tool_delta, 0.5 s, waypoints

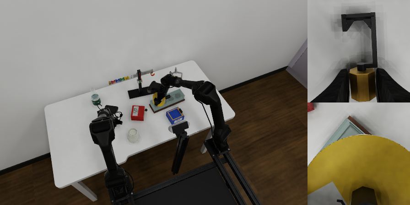R 38 1098 807, -18 98 8, 41 0 91, 84. L -261 1161 656, 5 97 24, 98 0 -20, 24. Camera 1181, 0 81 58, 100 0 0

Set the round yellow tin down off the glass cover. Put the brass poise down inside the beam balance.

R500464465499502501493 L505500477500500500489
